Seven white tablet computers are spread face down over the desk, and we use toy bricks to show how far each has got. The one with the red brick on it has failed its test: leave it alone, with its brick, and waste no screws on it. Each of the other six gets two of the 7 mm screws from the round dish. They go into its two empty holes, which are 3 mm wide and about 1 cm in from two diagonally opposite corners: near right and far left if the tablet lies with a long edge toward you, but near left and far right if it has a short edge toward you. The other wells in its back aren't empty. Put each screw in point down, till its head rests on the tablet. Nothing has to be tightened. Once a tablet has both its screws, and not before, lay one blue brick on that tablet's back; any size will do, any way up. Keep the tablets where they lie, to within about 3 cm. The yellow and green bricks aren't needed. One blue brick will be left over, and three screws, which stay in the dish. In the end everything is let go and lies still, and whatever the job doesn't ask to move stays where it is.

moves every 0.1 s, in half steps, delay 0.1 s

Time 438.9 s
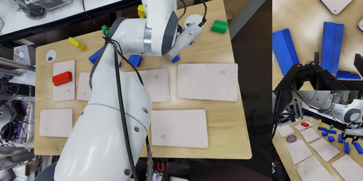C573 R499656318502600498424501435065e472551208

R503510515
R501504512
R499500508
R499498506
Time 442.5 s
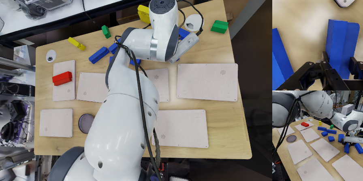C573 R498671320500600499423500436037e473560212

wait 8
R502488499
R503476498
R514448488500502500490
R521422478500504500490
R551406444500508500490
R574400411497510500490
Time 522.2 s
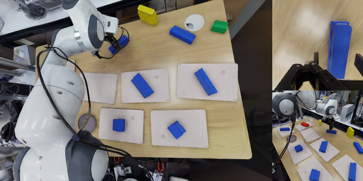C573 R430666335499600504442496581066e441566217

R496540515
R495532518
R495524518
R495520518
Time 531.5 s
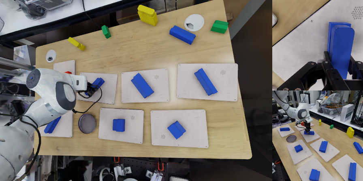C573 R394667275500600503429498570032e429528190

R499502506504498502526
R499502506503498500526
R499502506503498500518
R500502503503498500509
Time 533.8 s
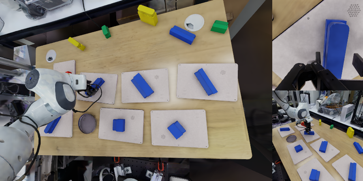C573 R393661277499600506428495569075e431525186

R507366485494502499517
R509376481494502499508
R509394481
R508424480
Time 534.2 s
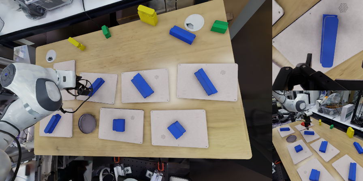C573 R394645277501600507428495569087e433521180

R508448480494500502500
R508468480494500502500
R508478480492502503500
R507486483492502503500
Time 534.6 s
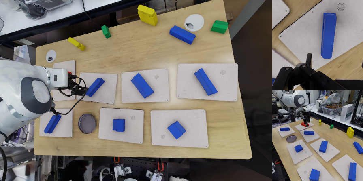C573 R395638276501600507428496569087e435518175

R506490484493502505500
R504492485493502505500
R501492484493502505500
R500492486495502503500
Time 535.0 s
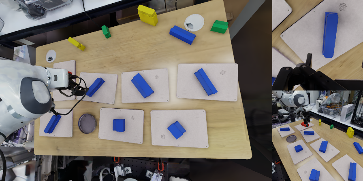C573 R396638276501600507428496569087e435517175

R498492487495502503500
R498492487495502503500
R499492488495502503500
R499494491
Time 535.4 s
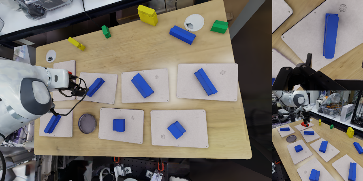C573 R396638275500600505428496570087e435517174

R498496494
hold
hold
hold
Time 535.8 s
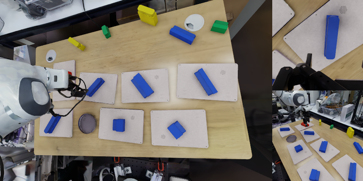C573 R396637274499600505428496570087e436517174

hold
hold
hold
hold
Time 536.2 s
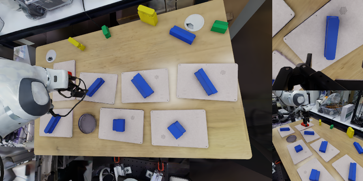C573 R396637274499600505428496570087e436517174

hold
hold
hold
hold
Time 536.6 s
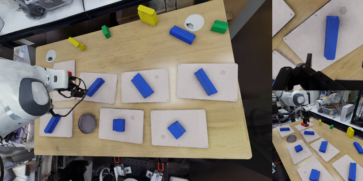C573 R396637274499600505428496570087e436517174

hold
hold
hold
hold
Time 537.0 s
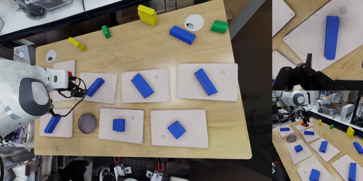C573 R396637274499600505428496570087e436517174

hold
hold
hold
hold
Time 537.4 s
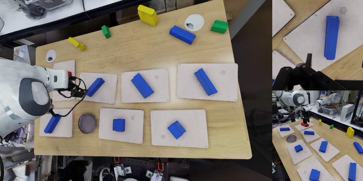C573 R396637274499600505428496570087e436517174

done
